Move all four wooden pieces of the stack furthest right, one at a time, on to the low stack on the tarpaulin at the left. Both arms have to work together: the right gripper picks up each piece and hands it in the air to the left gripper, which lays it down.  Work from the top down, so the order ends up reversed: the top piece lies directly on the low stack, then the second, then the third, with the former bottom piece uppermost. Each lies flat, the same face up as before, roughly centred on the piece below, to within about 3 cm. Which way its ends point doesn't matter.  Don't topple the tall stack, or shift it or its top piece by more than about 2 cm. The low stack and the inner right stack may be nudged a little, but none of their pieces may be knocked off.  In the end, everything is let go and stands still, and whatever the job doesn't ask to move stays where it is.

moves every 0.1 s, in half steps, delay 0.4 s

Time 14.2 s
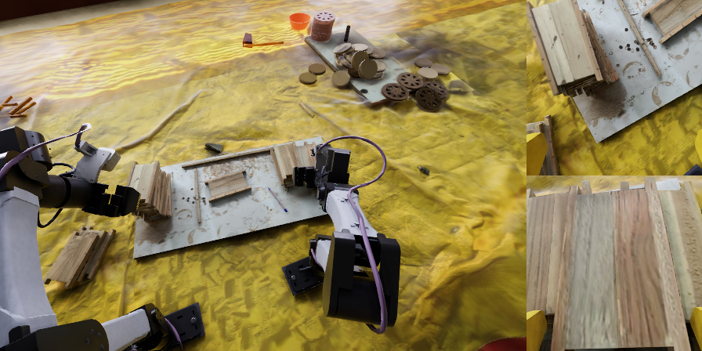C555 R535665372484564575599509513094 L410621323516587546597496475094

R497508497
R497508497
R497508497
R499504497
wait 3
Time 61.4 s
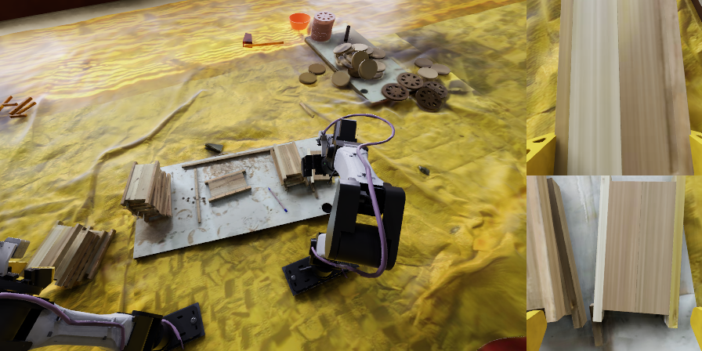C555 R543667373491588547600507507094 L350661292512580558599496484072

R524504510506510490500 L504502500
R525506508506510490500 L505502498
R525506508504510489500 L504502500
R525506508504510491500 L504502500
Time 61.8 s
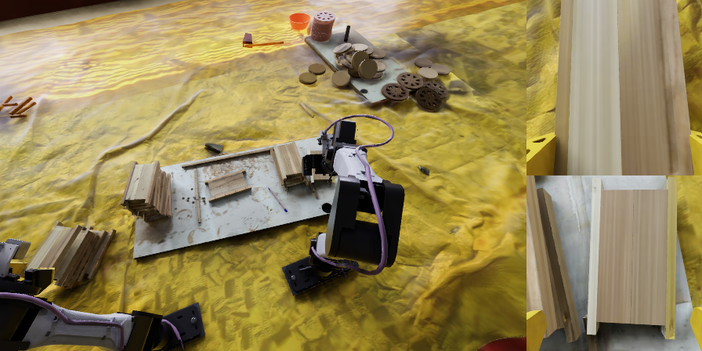C555 R544666375492586550600506506094 L348662292511580558599498484072

R525504508504510491500 L504502500
R525504508504510489500 L507502499
R525502508506510490500 L507502499
R525502508506510490500 L507502499
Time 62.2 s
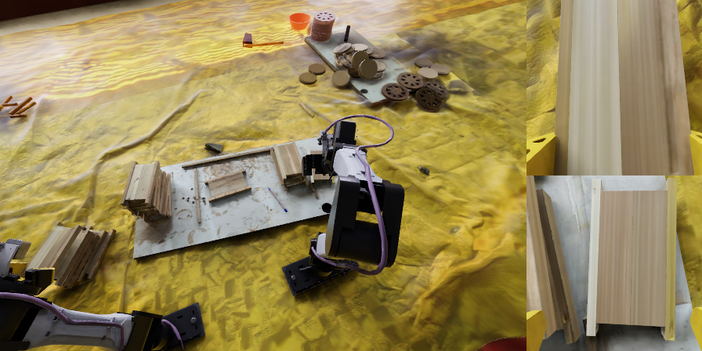C555 R544667376492586550600506506094 L349662292511580558599498484072

R525504508506510490500 L504500500
R525502508506510490500 L504500500
R525502508504510489500 L504500500
R529510509505512487470 L504504500
R535516510508516486470 L504510500
R536526508508516486484 L504516500
R536532508506516485500 L503520499
R534528512508514486500 L500518500
R532522513507512488500 L500516500
R528518511509512488500 L498516499
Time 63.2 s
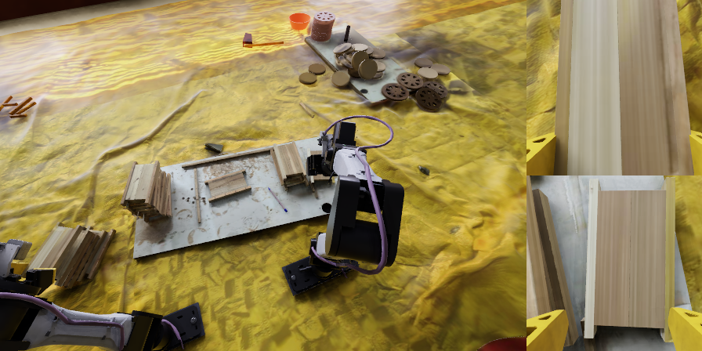C555 R544668375493586551600505505065 L349662292511580558599497484072

R526518510506510490500 L500516500
R524514510506510490500 L500514500
R522514509506510491500 L500512500
R520516508506508491500 L498512499
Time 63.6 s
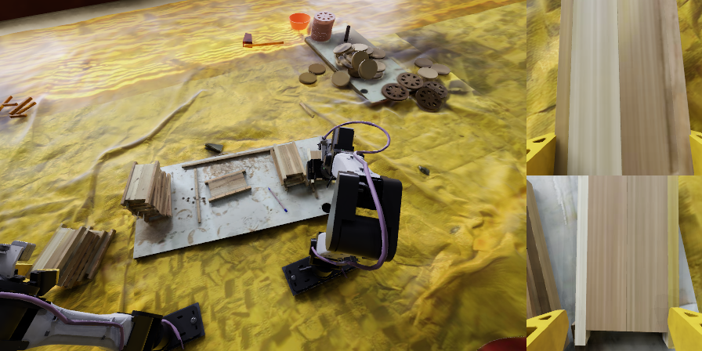C555 R545672375494586550600505504065 L349665292512580558599497484072

R521514506506508491500 L500510500
R521512506506508491500 L500508500
R521506506506508491500 L500504500
R520504508506508491500
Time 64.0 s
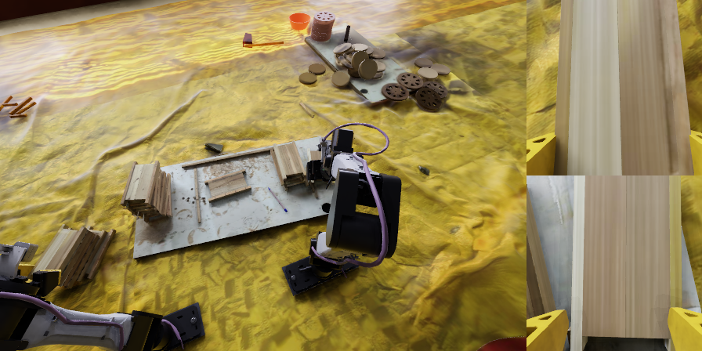C555 R545674375494586551600505503065 L349667292512580558599497484072

R521504506506508491500
R521504506506508491500
R521504506506508491500
R521504506506508491500
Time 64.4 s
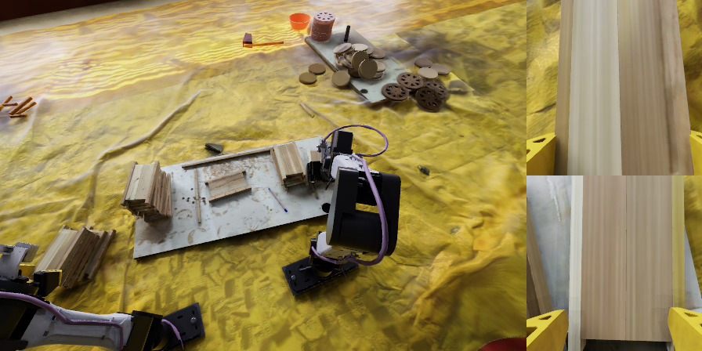C555 R545675375494586550600505503065 L349667292512580558599497484072

R521504506506508491500
R519504506506508491500
R515500506503506493500
R511500504502506494500
R509498504
R507498503
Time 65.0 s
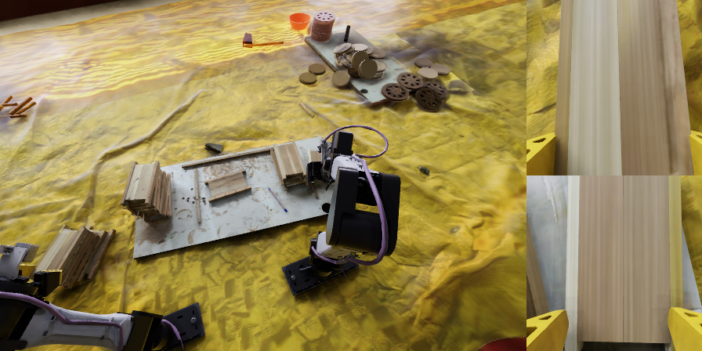C555 R546675376495585552600504503065 L349668292512580559599496484072

R506500502
R504500501
R504500501
R504500501
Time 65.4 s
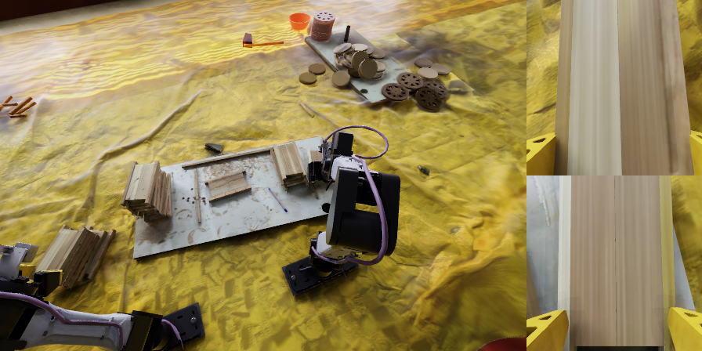C555 R547675376497585553600502501065 L349668292512580559599496485072

hold
hold
hold
hold
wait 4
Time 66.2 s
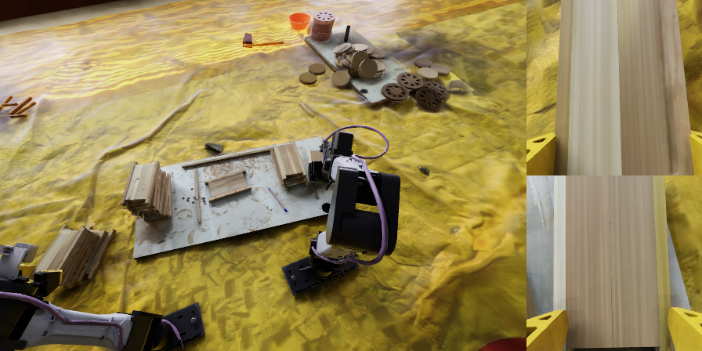C555 R547675376499585553600501500065 L349668292512580559599496484072

R500500500500498500530
R500500500500498500530
R500500500500498500516
hold
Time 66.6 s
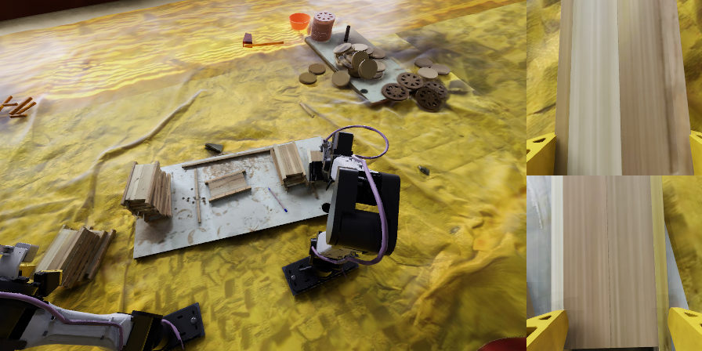C555 R548675376500585553600501499065 L349668292512580559599496484072

hold
hold
R498506499
R496512499
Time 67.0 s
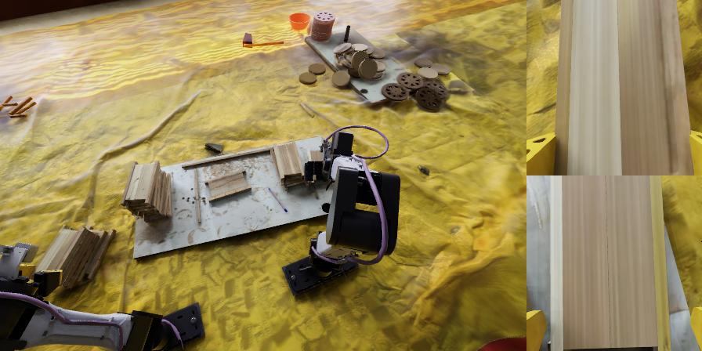C555 R548675376500585553600501499094 L349668292512580559599496484072

R496512499
R496514499
R497512501501498503500
R499510502
R497504503
R496504500
